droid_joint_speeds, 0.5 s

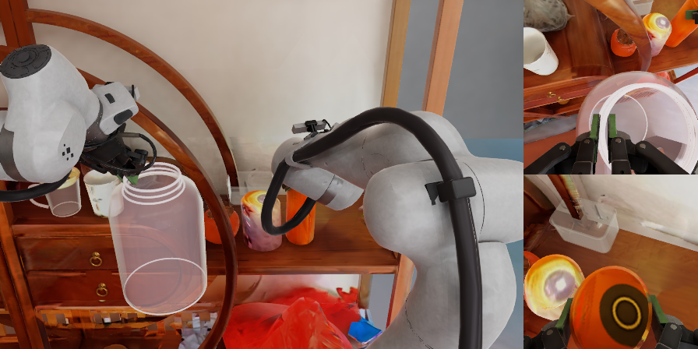R joints 26 -15 -14 -142 31 171 -38, 586 -192 167, 66 28 -70, 39 -92 0, 75. L joints -6 -64 -11 -144 -13 116 2, 323 160 336, 56 -17 -81, -22 -97 5, 8. Camera -520 -84 802, 88 -1 -48, -1 -100 0

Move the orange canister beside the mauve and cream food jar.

[-0.11, -0.12, 0.08, -0.05, -0.12, -0.07, 0.10, 0.00, 0.00, 0.00, 0.00, 0.00, 0.00, 0.00, 0.00, 1.00]
